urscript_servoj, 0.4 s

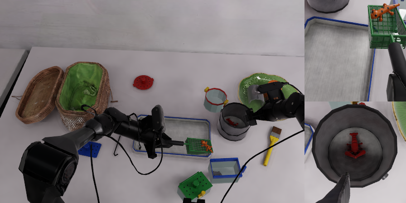R joints -4 91 -64 18 41 -33, 389 -274 145, 47 17 -86, 34 -94 0, 98. L joints -19 90 -50 -67 47 107, 269 36 133, 11 -76 -64, -99 -14 0, 14. Camera -217 56 957, 62 4 -78, 6 -100 0
servoj([-0.0726, 1.5804, -1.1178, 0.3171, 0.7120, -0.5818]) # right
rq_move(2) # right
servoj([-0.3274, 1.5778, -0.8740, -1.1717, 0.8155, 1.8747]) # left
rq_move(220) # left

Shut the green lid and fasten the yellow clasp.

rq_move(1) # right
servoj([-0.4204, 1.5015, -0.7681, -1.2045, 0.7385, 1.8524]) # left
rq_move(255) # left
